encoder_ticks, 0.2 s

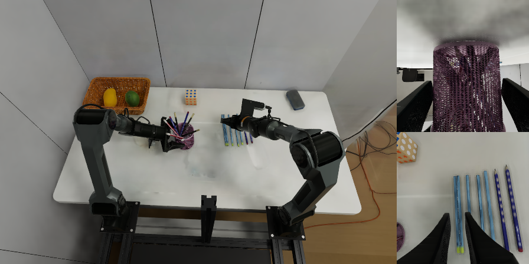R joints 26 96 -46 1 2 24, 380 -130 99, 61 27 -75, 8 -96 -28, 18. L joints -1 120 -49 -86 58 -31, 326 99 53, 13 -86 -49, 99 16 -2, 84. Camera -191 -8 916, 53 3 -85, 3 -100 -1
2345,3143,1522,2064,2068,2316,18,2036,3417,1490,1075,2706,1692,84

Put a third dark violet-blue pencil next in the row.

2458,3176,1272,1985,2388,2544,18,2036,3417,1490,1075,2706,1692,78
